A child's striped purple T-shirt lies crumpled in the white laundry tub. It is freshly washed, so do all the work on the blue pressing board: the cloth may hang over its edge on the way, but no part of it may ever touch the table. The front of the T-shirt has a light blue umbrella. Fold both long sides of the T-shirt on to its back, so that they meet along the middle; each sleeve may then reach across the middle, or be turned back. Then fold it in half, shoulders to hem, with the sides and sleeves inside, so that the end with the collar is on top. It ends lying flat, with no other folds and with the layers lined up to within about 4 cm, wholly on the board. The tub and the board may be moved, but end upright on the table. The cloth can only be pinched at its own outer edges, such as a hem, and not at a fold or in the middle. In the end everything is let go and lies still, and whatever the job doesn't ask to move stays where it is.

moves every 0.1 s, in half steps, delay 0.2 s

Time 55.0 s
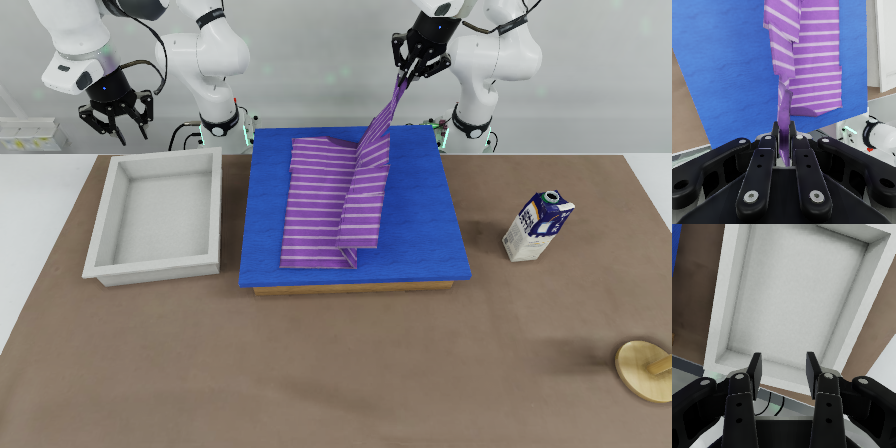C554 R393654416500600500409500459042e407586535 L536636440469595501406469515012e610591545

L498502496
L498500496
L498500496
L498500496
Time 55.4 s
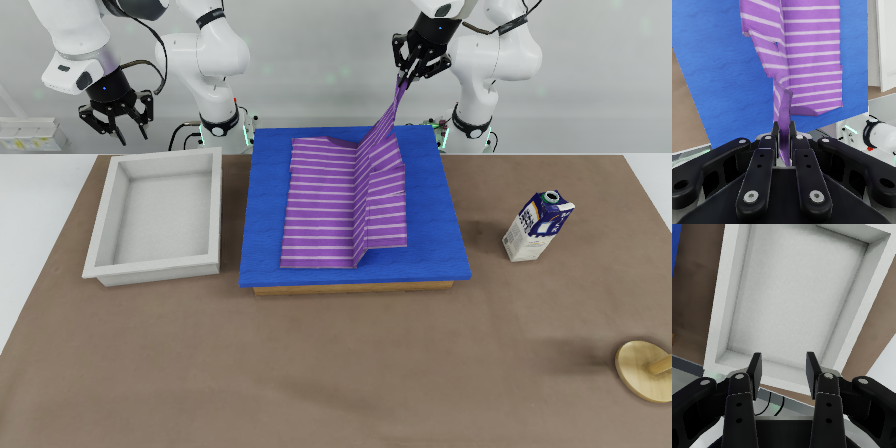C554 R393654416500600500409500459042e407586535 L536637440469595501406469515012e610591545

L498500496
L498500496
L498498496
L498498496
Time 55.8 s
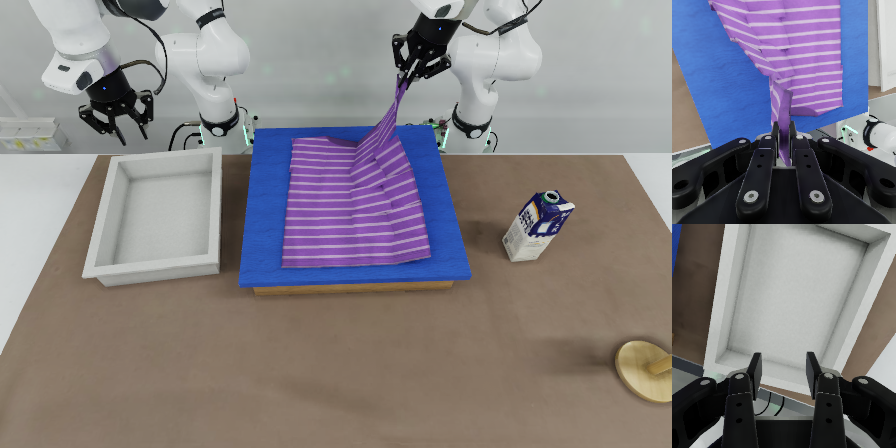C554 R393654416500600500409500459042e407586535 L536637440469595501406469515012e610591545

L498496496
L498494496
L498494498
L498496498
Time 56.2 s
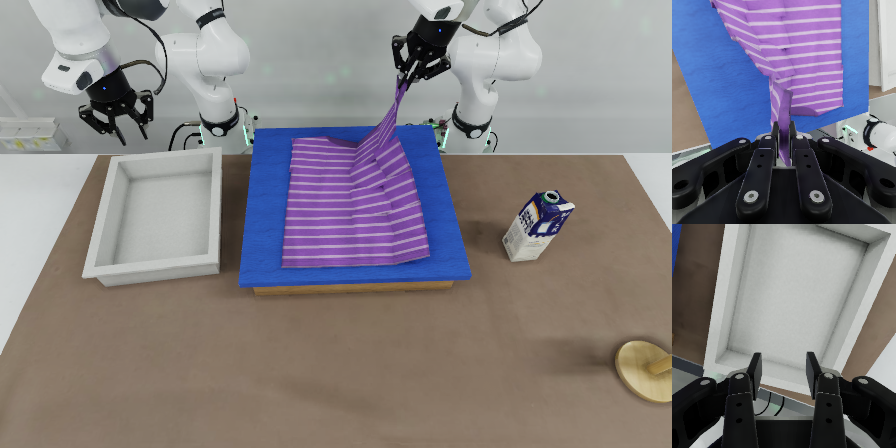C554 R393654416500600500409500459042e407586535 L536637440469595502406469515012e610591545

hold
hold
hold
hold
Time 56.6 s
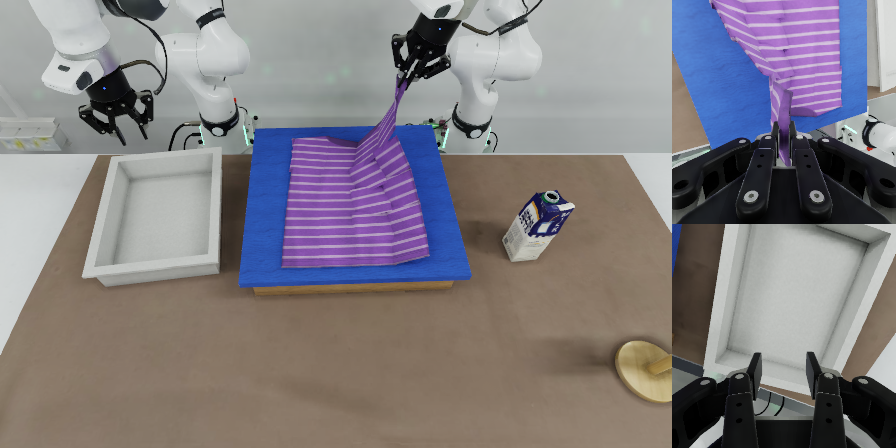C554 R393654416500600500409500459042e407586535 L536637440469595502406469515012e610591544

hold
L520522500498502502490
L540544498496506506490
L552556498496508508490
L562570498494508510490
L566576504492508512490
L560568510490506512490
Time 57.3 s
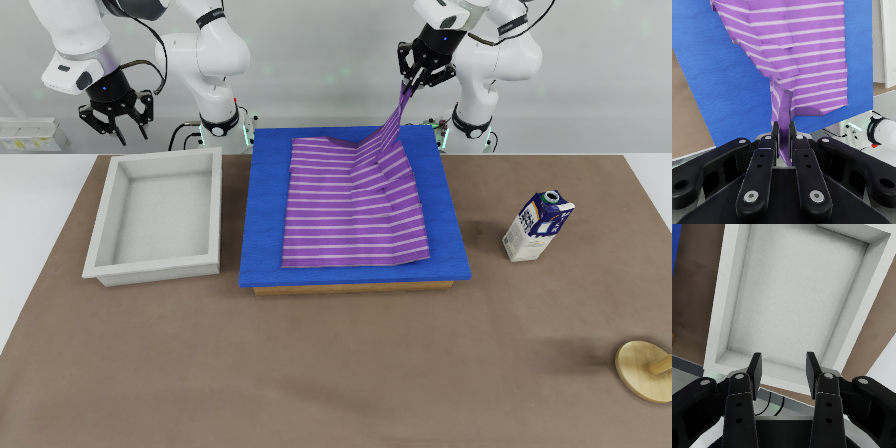C554 R393654416500600500409500459042e407586535 L541642437467594504407467519012e611591545

L560570514490506512490
L560574516490506512490
L550564516490506512490
L546568514490506512490
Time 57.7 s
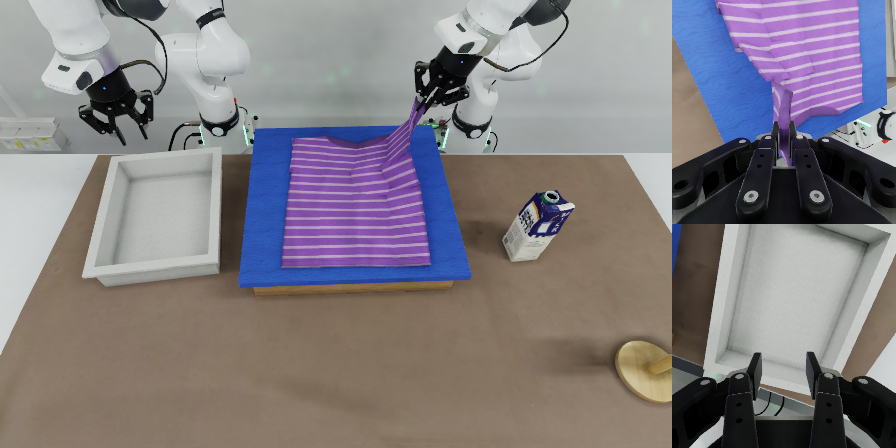C554 R393654416500600500409500459042e407586535 L550652437463593505410463524012e613592547

L540564514490504510490
L536562514490504508490
L526546514492502506490
L522538514492502506490
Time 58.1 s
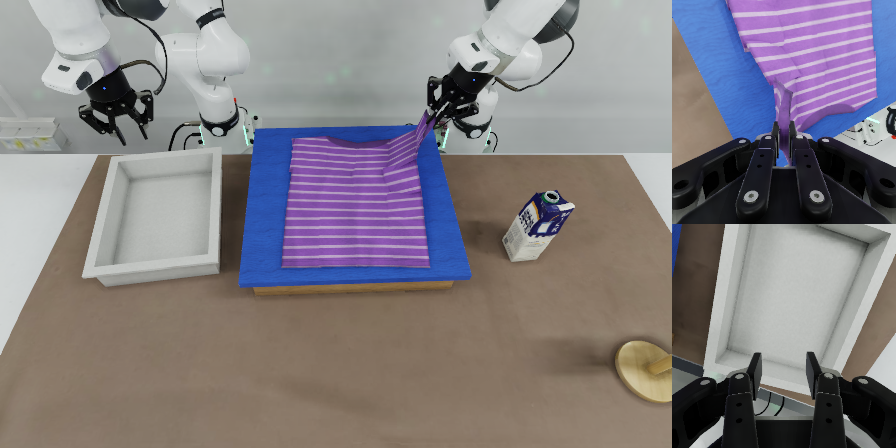C554 R393654416500600500409500459042e407586535 L556661436460592504412461527012e615593549

L518532514492500506490
L518532512492500506490
L516530512492500506490
L514528512492500506490
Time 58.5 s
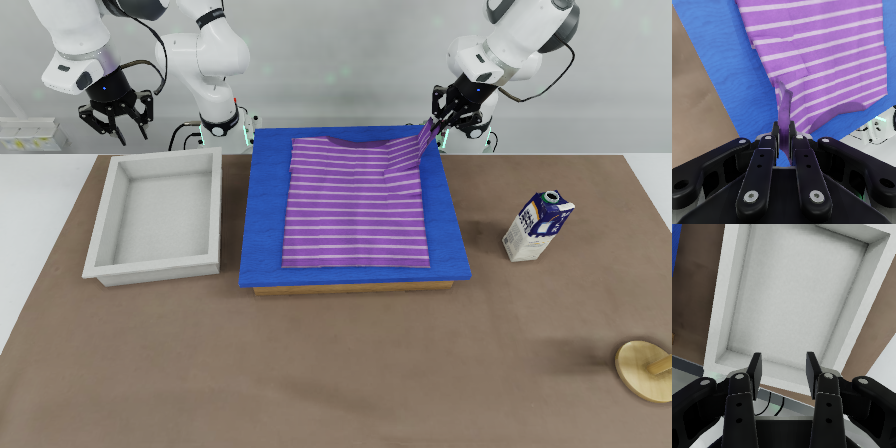C554 R393654416500600500409500459042e407586535 L559666437459591504413460529012e615593550

L514526512492500506490
L512524512492500506490
L512524512492500506490
L510520512494500504490
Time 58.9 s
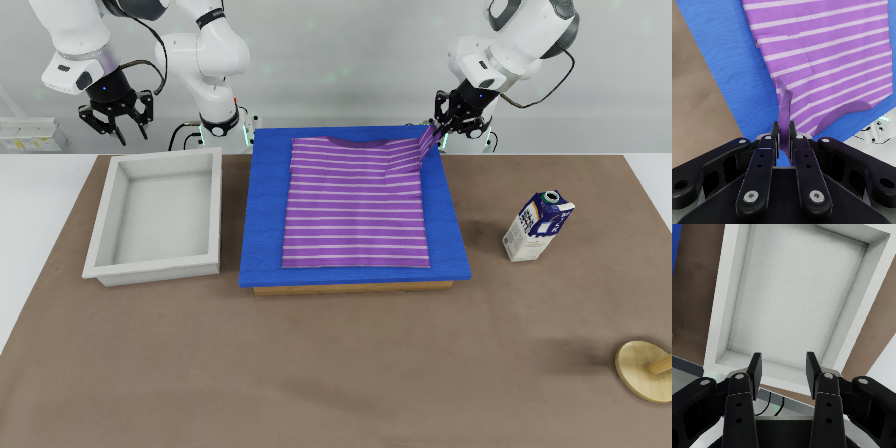C554 R393654416500600500409500459042e407586535 L561669437458591504414459530012e616593550

L508514512494500504490
L506510512494500504490
L504508512492500504490
L504508512494500504490
